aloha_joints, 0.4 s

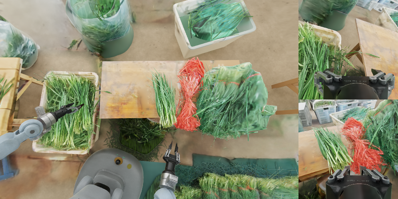R joints -78 23 38 134 91 -33 47, 472 -321 658, 79 0 -61, -1 -100 0, 26. L joints -5 0 59 -112 -125 11 -19, 486 364 563, 65 -21 -73, 20 -88 43, 102. Camera 544 -134 1495, 15 5 -99, 35 -94 0
[-0.086, -0.002, 1.038, -1.954, -2.174, 0.201, -0.336, 0.98, -1.364, 0.393, 0.657, 2.333, 1.591, -0.576, 0.816, 0.25]

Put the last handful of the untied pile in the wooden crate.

[-0.131, -0.433, 1.027, -1.748, -2.295, 0.066, -0.436, 0.99, -1.364, 0.393, 0.657, 2.333, 1.591, -0.576, 0.816, 0.25]
